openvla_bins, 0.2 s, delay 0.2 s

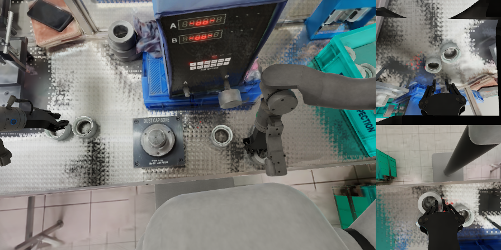R 207 87 698, 3 61 79, -100 7 -2, 12. L -381 -16 677, 21 -2 98, -82 -55 16, 28. Camera 756, 0 -27 -96

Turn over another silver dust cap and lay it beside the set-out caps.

125 121 110 128 122 130 0 146 128 121 122 149 120 100
